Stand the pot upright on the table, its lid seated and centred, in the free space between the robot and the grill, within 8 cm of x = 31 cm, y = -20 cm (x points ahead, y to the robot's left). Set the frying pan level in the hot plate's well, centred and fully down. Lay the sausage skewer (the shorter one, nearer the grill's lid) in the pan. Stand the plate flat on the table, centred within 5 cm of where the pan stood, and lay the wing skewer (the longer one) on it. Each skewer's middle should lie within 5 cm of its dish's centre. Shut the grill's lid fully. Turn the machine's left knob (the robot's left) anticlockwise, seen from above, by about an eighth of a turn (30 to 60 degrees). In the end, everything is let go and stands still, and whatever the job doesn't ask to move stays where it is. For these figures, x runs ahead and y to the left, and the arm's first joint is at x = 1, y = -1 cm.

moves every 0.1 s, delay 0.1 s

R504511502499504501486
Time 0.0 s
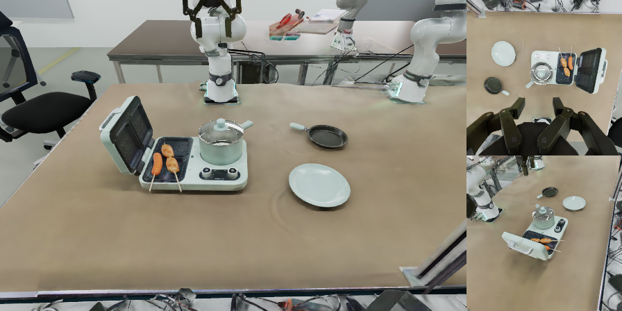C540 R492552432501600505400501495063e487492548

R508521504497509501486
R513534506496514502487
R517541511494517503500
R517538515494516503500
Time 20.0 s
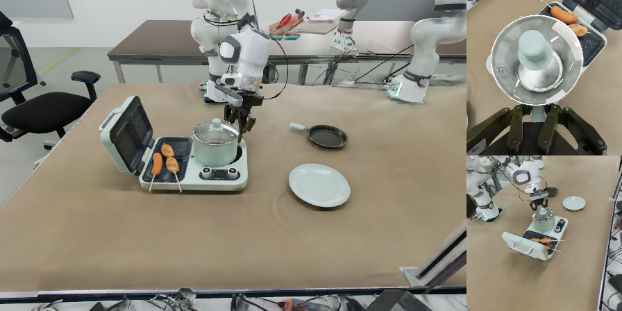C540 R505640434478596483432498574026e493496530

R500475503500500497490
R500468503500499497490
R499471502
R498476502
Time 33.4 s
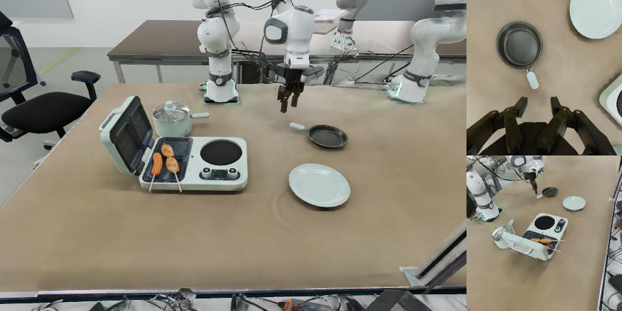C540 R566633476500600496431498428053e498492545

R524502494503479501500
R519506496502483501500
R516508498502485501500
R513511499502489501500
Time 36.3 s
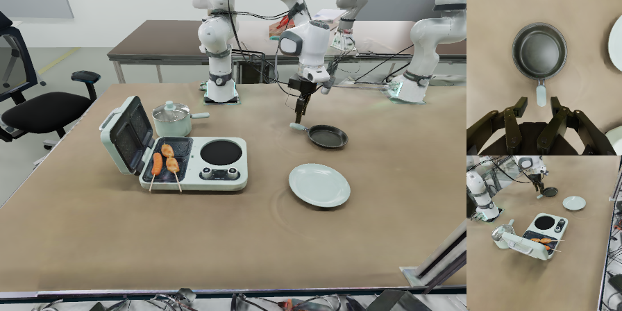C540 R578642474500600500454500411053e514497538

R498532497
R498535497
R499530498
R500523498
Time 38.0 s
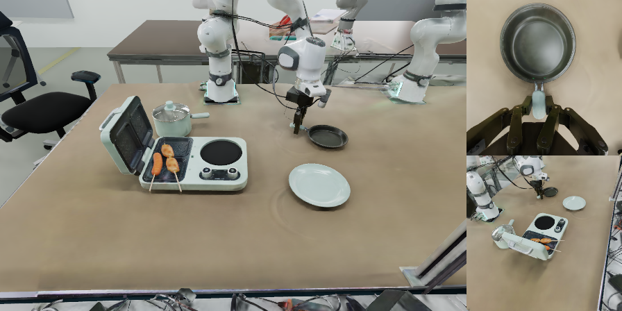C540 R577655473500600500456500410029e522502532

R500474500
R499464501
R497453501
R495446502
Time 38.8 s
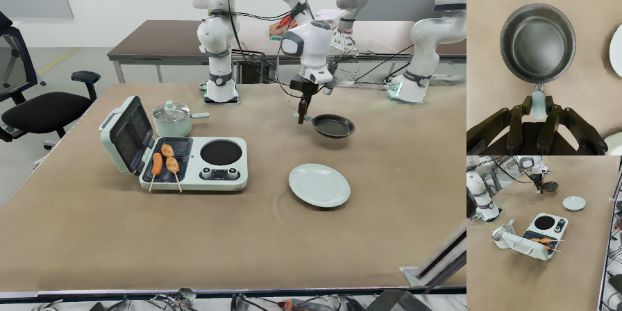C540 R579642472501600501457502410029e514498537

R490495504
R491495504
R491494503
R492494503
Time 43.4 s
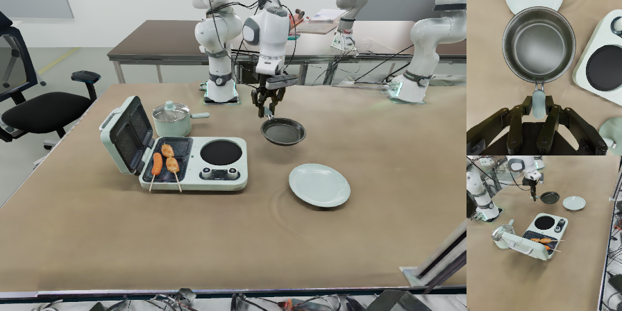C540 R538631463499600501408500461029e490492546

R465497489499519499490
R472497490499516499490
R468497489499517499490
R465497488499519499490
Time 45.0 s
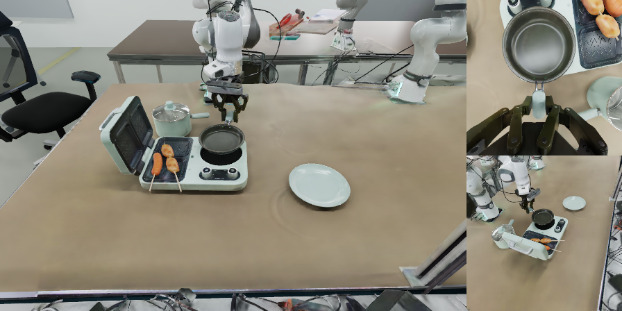C540 R502633457500600501402500521029e484492548

R500522489
R500522489
R501520489
R502518488
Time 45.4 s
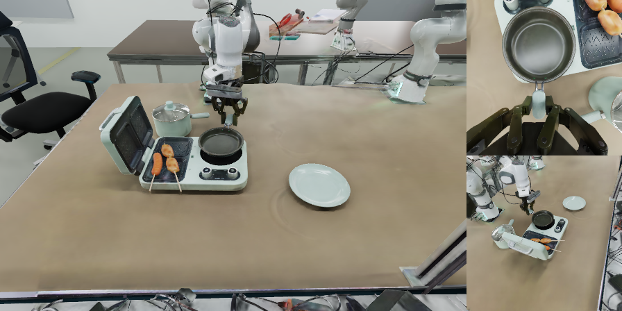C540 R502637457499600500402499521029e485492546

R502517488
R503517489
R503514489
R503512489
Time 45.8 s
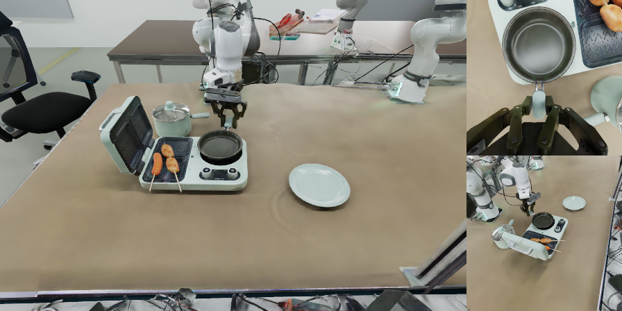C540 R501640456499600501403499523029e487492543

R504509489
R504507489
R504507489
R504507489
R504507489
R504507489
R504507489
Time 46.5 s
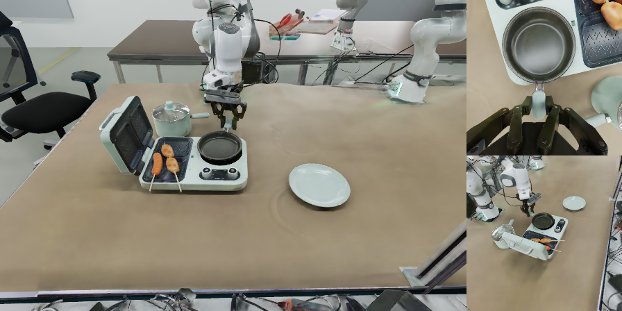C540 R501641456499600500403499523029e488493541

R503506491
R502505493
R502502494
R502500495
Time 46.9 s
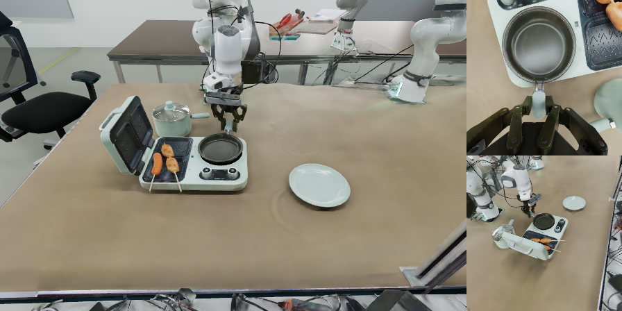C540 R502643455500600499403500523029e489493539

R502499496
R502499497
R502499497
R502499497
R502499497
R502499497
R502499497
R501500498
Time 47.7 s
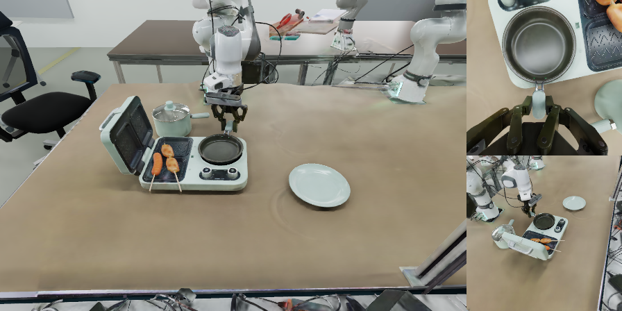C540 R502643454500600499403500522029e490493539

hold
hold
hold
hold
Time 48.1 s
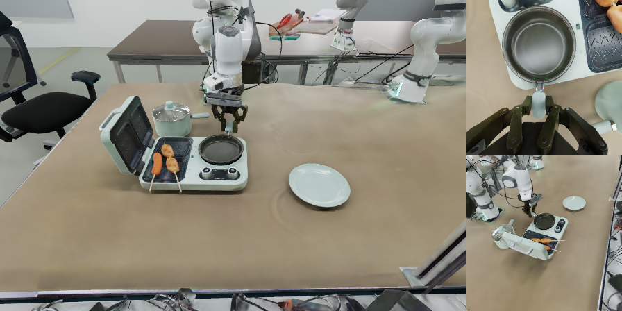C540 R502643453500600499403500522029e490493538

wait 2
R500499501500500500519
R500499501500500500519
R500499501500500500519
R500499501500500500514
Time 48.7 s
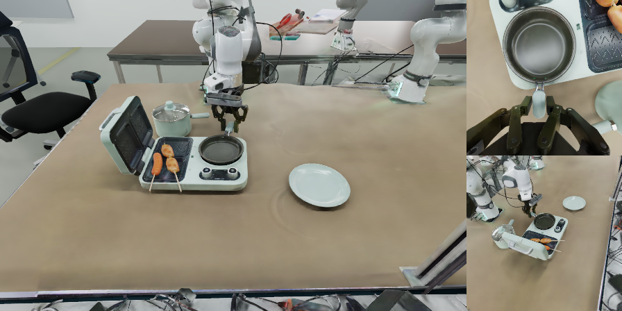C540 R502643453500600499403500522038e490493538

R499500503
R499501504
R499501504
R499501504
R499501504
R499501504
R499501504
R499501504
R499486503
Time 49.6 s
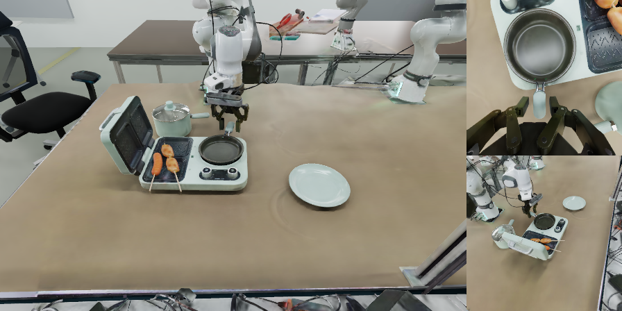C540 R502643453500600499402500522047e490493539

R499472503
R502458501
R504446498
R512451493498497503471
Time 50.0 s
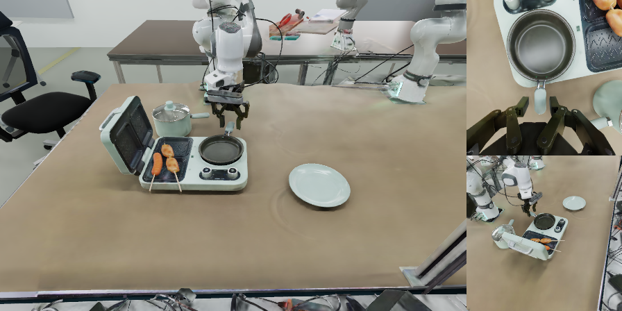C540 R503639454500600501402500521047e488493541

R517460490496493506471
R526475486495489509472
R533488483495487512484
R532495483496488512500
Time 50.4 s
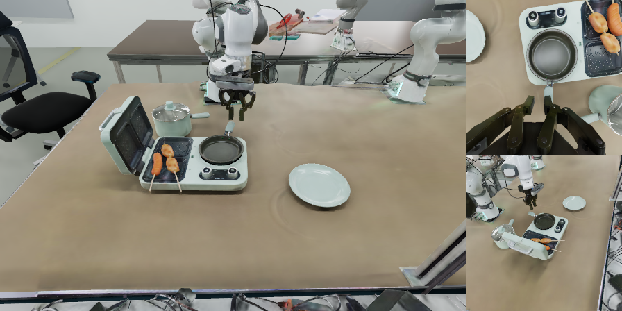C540 R510628451497600497401498512020e486492548

R534499479496487512500
R535502475495487513500
R531503474496488513500
R534503472495487513500
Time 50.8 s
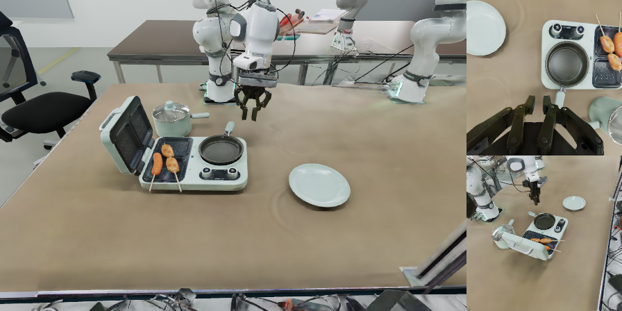C540 R522626447489599491401489497018e490492545

R536503471495487513500
R533502472495488513500
R535502472495488513500
R537502471494487513500
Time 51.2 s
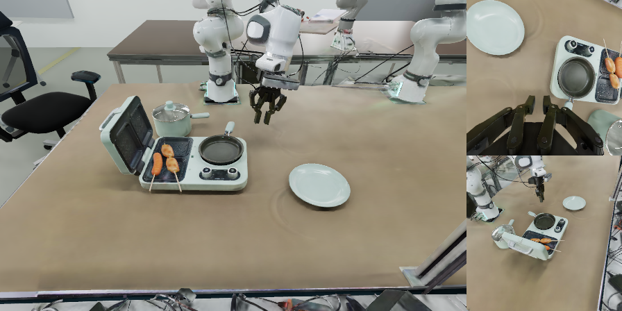C540 R533627442481597485404479482018e497494539

R534501472494488512500
R536502471494487513500
R537502470494486513500
R535502471494488512500
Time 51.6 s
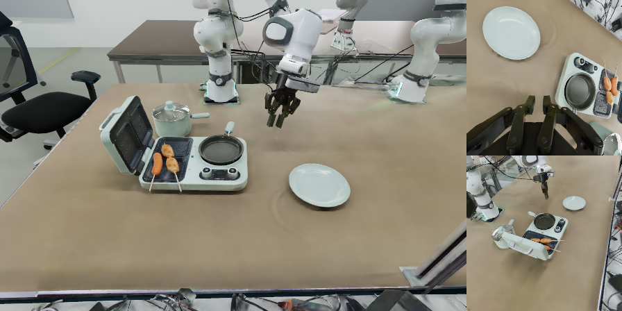C540 R545627437475594477410468469018e504496534

R537504471493487512500
R538506470493486513500
R535506472493488512500
R537509471493488512500
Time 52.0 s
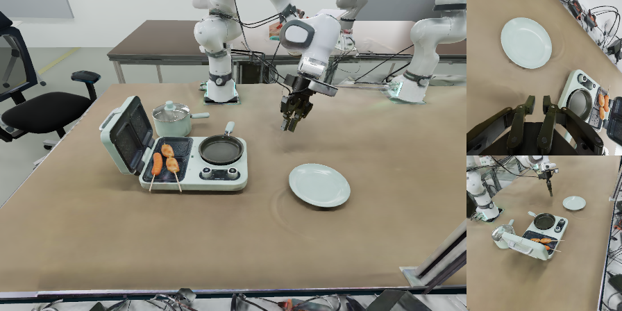C540 R556628431470590469420458457018e512500529

R538511470492486512500
R535511471492487511500
R536514472492487511500
R537516471492486512500
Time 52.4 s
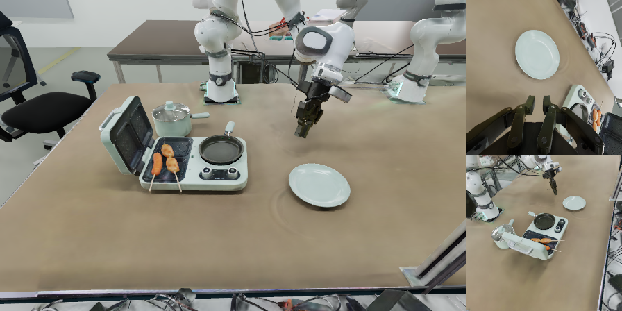C540 R567631426467586460432449447018e520505524

R534515472492487511500
R535517472493487511500
R533517473493487511500
R530516474493488511500
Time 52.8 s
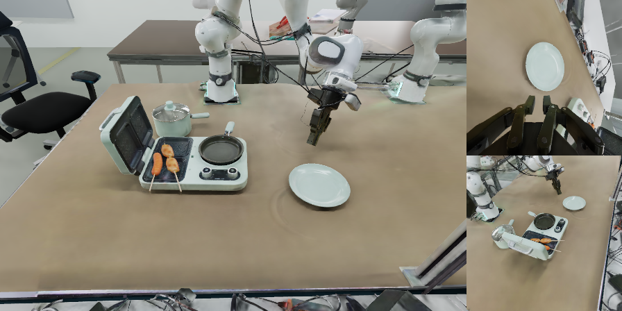C540 R577637421466581451444441441018e528511520

R526513477494489510500
R522510479494491508500
R518507481495492507500
R514504482495493506500
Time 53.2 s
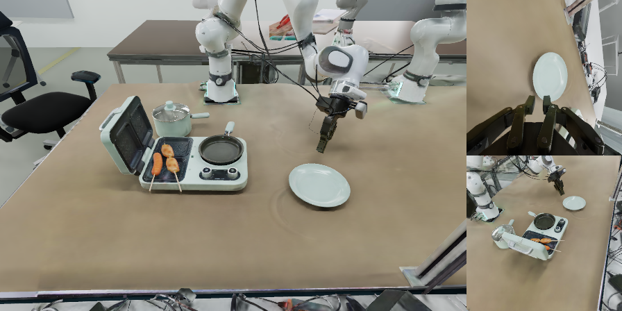C540 R584642418466577446454436438018e534517517

R512503484495494506500
R511502485495494506500e514513500
R510502486495494506500
R510502485495494506500
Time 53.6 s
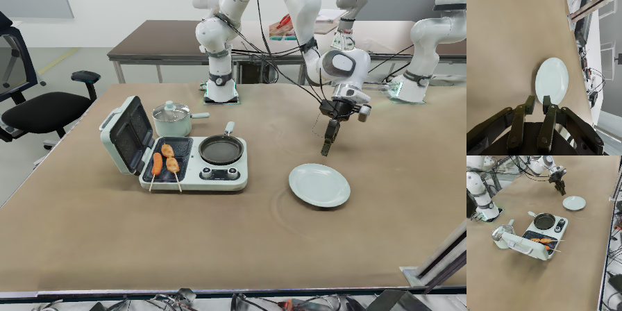C540 R587644416466575443459434437018e536520516

R510502485495495505500
R507500485496496504500
R504499486496497504500
R502497487496497503500
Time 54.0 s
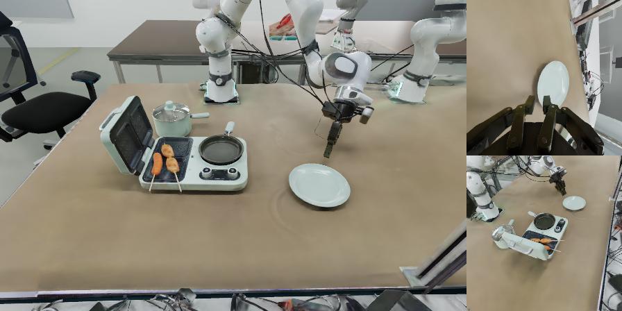C540 R589645416467574442462433436018e538522516

R501497488496498503500
R501497488496498503500
R501497488496498503500
R501497489496498503500
R501497489496498503500
R501497489496498503500
R501497489496498503500
R501497489496498503500
R501498491496498503500
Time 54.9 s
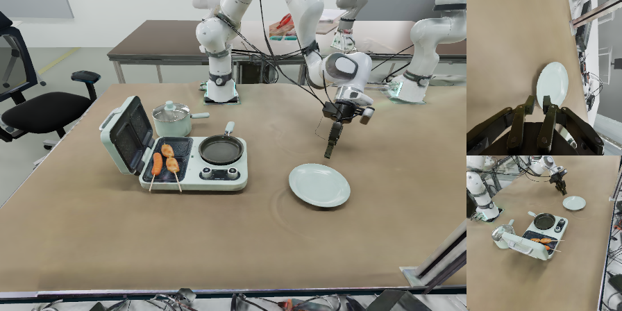C540 R590645414467573440464432436018e539523516

R501499494497499502500
R501500497
hold
hold
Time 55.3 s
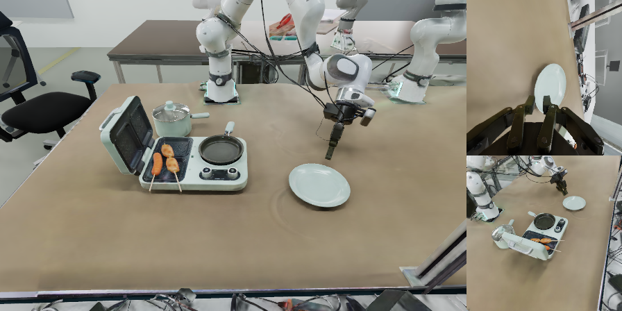C540 R590645413466571438467430437018e540524516

hold
hold
hold
hold
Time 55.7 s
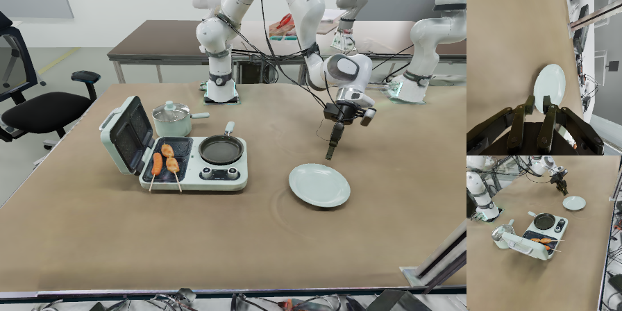C540 R590644412466571438467429438018e540524516

hold
R500509500
R500516500
R500518499
R501519497
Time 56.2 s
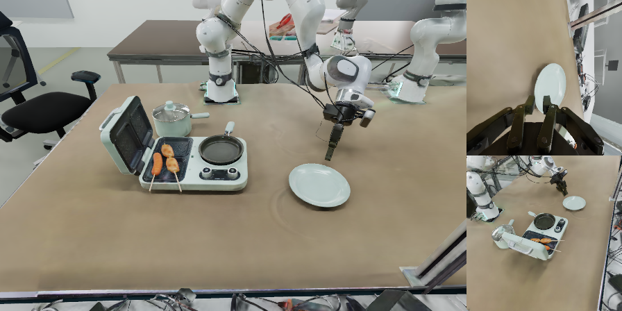C540 R590646412465570438466429438018e540525516

R501516495
R502514494
R502510494
R502508493
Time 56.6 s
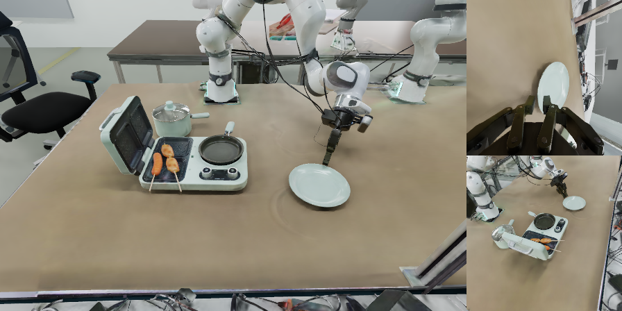C540 R589650412464570438467428439018e542528515

R502507492
R501507491
R500507492501499497500
R501506494502499497500
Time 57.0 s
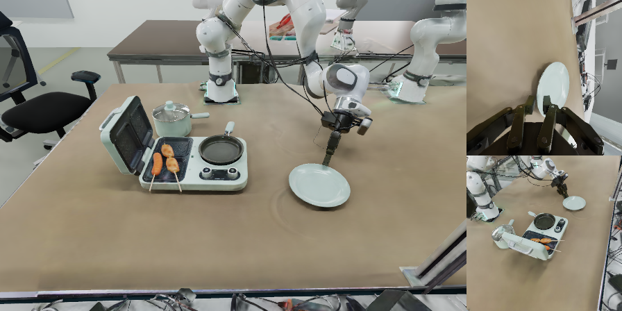C540 R588652410464569437467428439018e543529514

R502505496502499497500
R503504497502499498500
R503504498502499498500
R503505499502499498500
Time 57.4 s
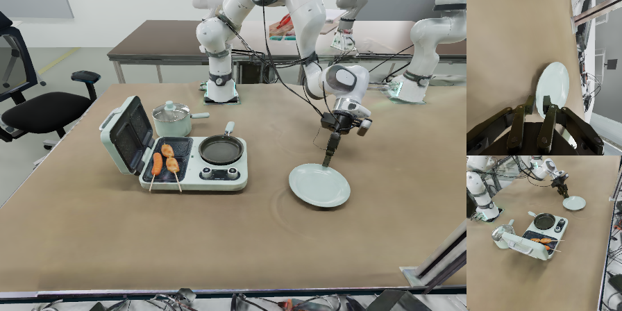C540 R588652409464569437467428439018e543529514

R502504499502499498500
R502504499502499498500
R502504499502499498500
R502504499502499498500
R502504499502499498500
R502504499
R501503500
R501502500
R502502501
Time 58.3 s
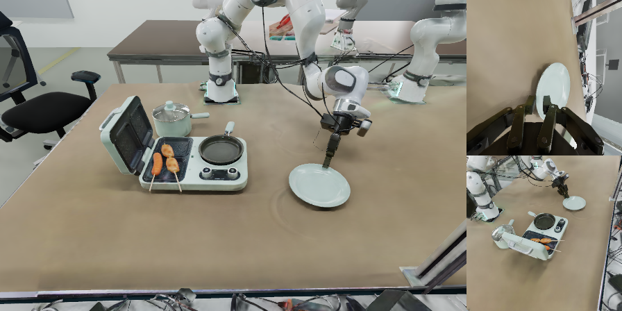C540 R588653408465570438466429439018e542530513

R502501502
R502501502
R502501502
R502501502
R502501502
R502501502
R501501501
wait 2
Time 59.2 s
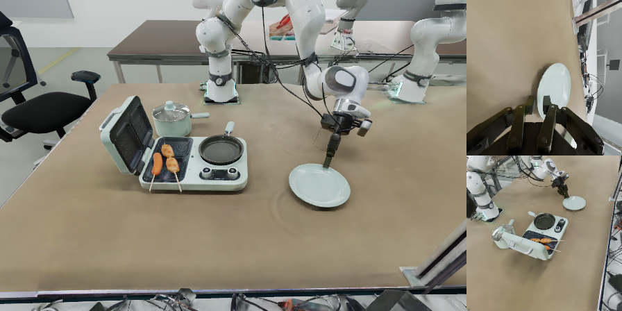C540 R588653409466571438466429438018e542530513

hold
R499502500500500500491
R499505499500500500491
R500505499500500500492
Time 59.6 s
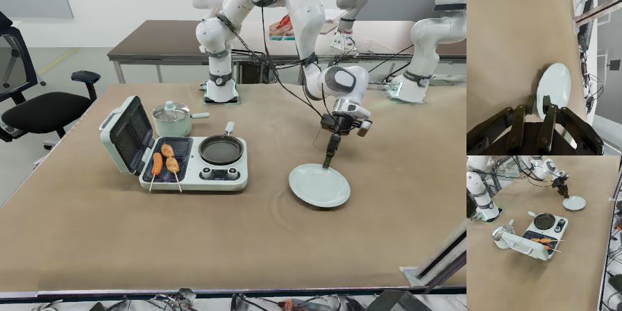C540 R588653408466571438466429438013e542530512

R499504499
R500502499
hold
hold
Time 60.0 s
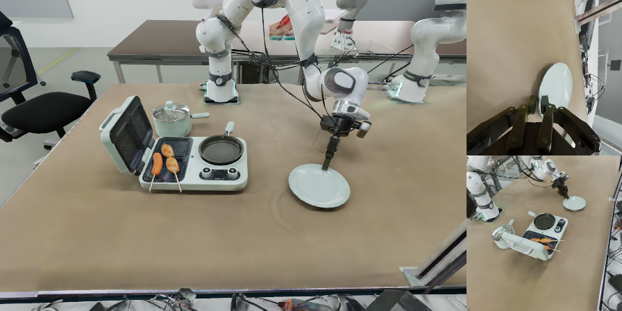C540 R588654408466571438466430438009e542530512

hold
R500500500500500500490
R500500500500500500490
R500500500500500500491
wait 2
